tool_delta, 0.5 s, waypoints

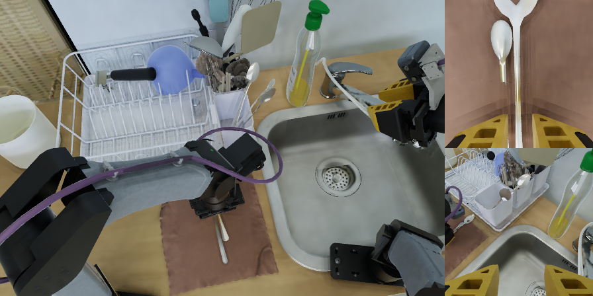R 228 451 319, -65 51 56, 65 -1 76, 30. L -49 708 246, -4 99 13, 96 0 28, 14. Camera 882, -4 88 48, 100 5 0

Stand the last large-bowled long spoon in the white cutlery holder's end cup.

R500501500500500499499 L498496510502498500486
